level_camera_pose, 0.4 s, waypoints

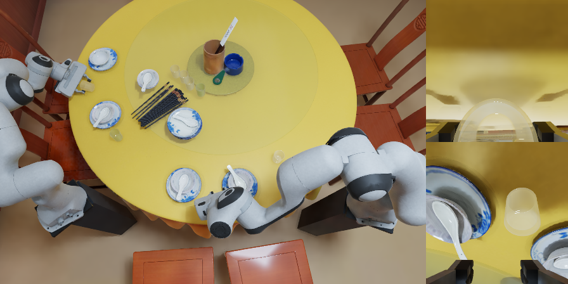R 9 1146 250, -1 79 61, -95 19 -26, 42. L -708 1239 856, 80 55 -22, 28 -3 96, 63. Camera 1264, -1 92 39, 100 1 0
R502786312499579561405519474042 L323810464580555478528497596063

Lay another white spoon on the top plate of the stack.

R509785325510594533412523458038 L322809464571567479528500596062
